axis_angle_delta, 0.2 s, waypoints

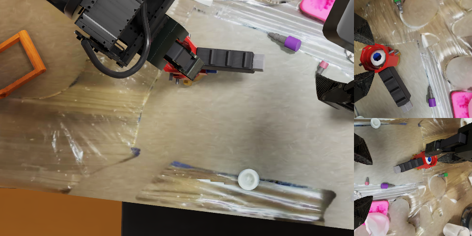R 283 -211 174, 24 52 -82, 91 -42 0, 55. L 303 3 111, 0 4 -100, -59 -81 -3, 47. Camera 146 -210 901, 8 25 -96, 2 -97 -25

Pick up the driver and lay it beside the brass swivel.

right position: 0.0 0.0 0.0; rotation: 1.00 0.00 -0.03 0.5; gripper: 5.5
left position: 0.0 0.0 0.0; rotation: 0.63 0.05 -0.78 0.1; gripper: 4.8
